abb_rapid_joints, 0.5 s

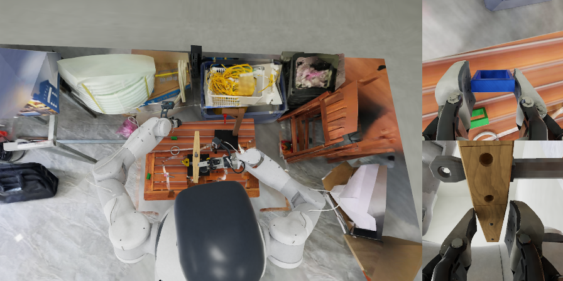R joints -58 -49 22 -92 46 -13 51, 294 60 229, -16 99 0, 0 0 -100, 31. L joints 35 -56 -7 -63 -5 15 -29, 576 208 78, 49 -25 -83, -7 -97 25, 42. Camera 73 3 1325, 30 1 -95, 4 -100 0
T_ROB_R: MoveAbsJ [-57.9,-48.9,22.4,-92.1,46.4,-12.7,51.1], vmax, fine, tool0;
T_ROB_R: g_MoveTo 31.3;
T_ROB_L: MoveAbsJ [35.0,-56.4,-7.3,-62.9,-5.3,14.8,-28.7], vmax, fine, tool0;
T_ROB_L: g_MoveTo 42.1;

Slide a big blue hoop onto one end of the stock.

T_ROB_R: g_MoveTo 13.3;
T_ROB_L: MoveAbsJ [41.0,-50.3,-19.5,-70.1,-16.5,6.0,-29.7], vmax, fine, tool0;
T_ROB_L: g_MoveTo 23.0;
